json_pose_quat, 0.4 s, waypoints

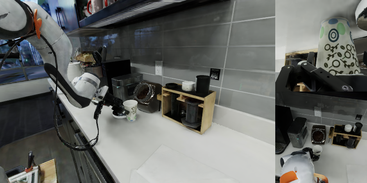R 573 186 69, 73 -37 -58, 45 89 0, 88. Camera 228 -463 445, 51 79 -34, 83 -56 -6
{"arm": {"position": [0.573, 0.186, 0.069], "rotation": [0.448, 0.206, 0.863, -0.109], "gripper": 0.088}}

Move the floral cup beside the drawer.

{"arm": {"position": [0.585, 0.178, 0.078], "rotation": [0.448, 0.207, 0.863, -0.111], "gripper": 0.082}}
